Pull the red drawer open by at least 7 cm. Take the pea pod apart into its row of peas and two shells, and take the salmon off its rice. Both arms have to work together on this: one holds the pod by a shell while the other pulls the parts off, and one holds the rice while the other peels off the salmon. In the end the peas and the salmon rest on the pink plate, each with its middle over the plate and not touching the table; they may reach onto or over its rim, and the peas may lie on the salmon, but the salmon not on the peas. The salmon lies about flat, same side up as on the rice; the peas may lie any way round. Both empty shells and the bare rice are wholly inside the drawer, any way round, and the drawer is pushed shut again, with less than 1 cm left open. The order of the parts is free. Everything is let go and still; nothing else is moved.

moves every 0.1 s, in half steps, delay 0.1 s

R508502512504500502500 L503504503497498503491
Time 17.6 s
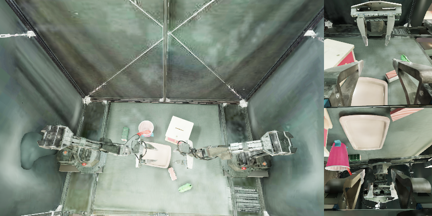C564 R515766305420560503491493401051 L493759305595530493506503600049

R518506525505500504500 L508506506494496508491
R530506548509500508500 L514510513489494515495
R539504562512500512500 L521510518484490517500
R538502560511500511500 L523504518486490513500
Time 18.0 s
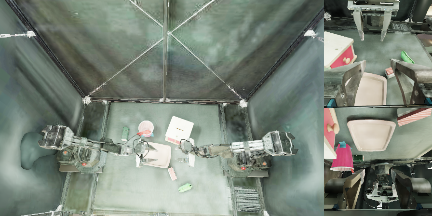C564 R520769313418557507490498401051 L494763307592539494502510599043

R540504559509500508500 L523504517487490514500
R542506559510498507500 L525504517487488516500
R547510564513498506500 L528506521486486518500
R548512566509500504500 L526508520488486519500
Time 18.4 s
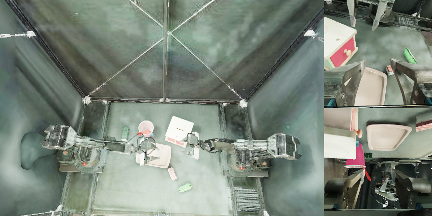C564 R527770323416553510490503401051 L497766309587549497494517598043

R548514566506502502500 L528506521488484519500
R548514566504504500500 L526506520488484519500
R547512564 L526506520488482517500
R547512564499504497500 L528504521488482517500
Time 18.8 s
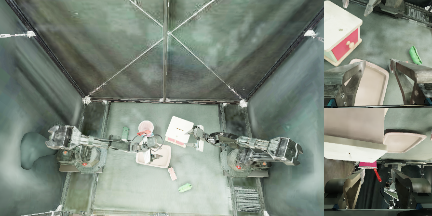C564 R535772335416552514488506401051 L500770312580560500483523596043

R549516564497504497500 L527506523490482518500
R549518564494502493500 L528504521493480517500
R547518564492502492500 L527504523495478517500
R540512563494502493500 L528502521497482516500
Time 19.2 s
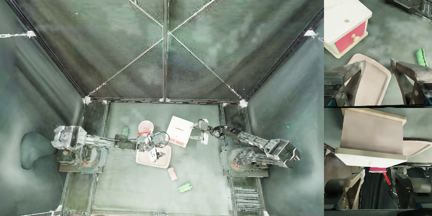C564 R544775346418555514486503401051 L503774315571571506467526591043

R533508555495500496500 L530504522497478518500
R528506547495500496500 L532508522496472520500
R515502530 L535510524498468521500
R506498518 L536512522499468522500
